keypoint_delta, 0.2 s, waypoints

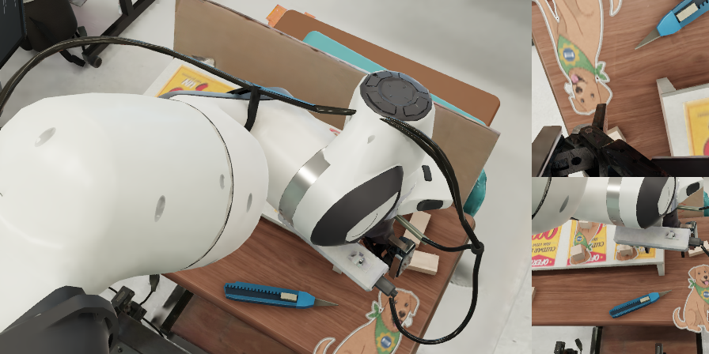R 124 822 368, 0 100 -2, -73 2 69, 82. Camera 962, 0 86 51, 100 0 0

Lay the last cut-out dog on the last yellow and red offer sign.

R513501463508501508497498509
